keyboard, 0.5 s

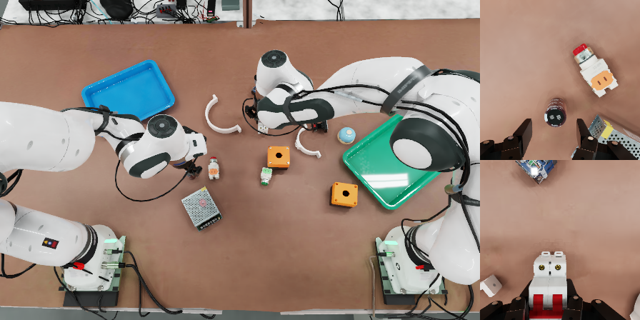R 62 1006 536, 0 100 0, 100 0 1, 38. L -211 984 330, -1 100 0, 86 1 -50, 57. Camera 1064, -2 94 35, 100 3 0

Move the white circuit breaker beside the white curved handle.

R> d1 x38 L> d1 x1
